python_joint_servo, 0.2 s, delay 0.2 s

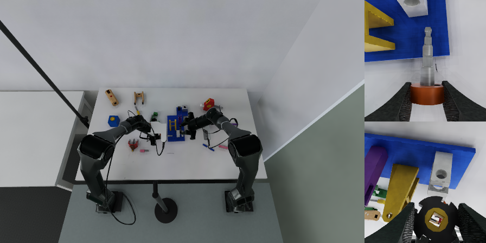R joints 18 111 -67 53 49 64, 345 -51 87, 9 64 -76, -98 -6 -16, 47. L joints -24 107 -62 -37 36 96, 331 75 41, 15 -40 -90, -99 -2 -16, 34. Camera -120 -36 980, 50 -1 -87, 0 -100 1
right.servo_j([0.311, 1.938, -1.177, 0.916, 0.849, 1.118])
right.gripper.move(0.047)
left.servo_j([-0.417, 1.874, -1.076, -0.653, 0.637, 1.676])
left.gripper.move(0.034)

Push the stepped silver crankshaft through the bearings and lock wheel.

right.gripper.move(0.001)
left.servo_j([-0.421, 1.868, -1.092, -0.655, 0.620, 1.656])
left.gripper.move(0.000)
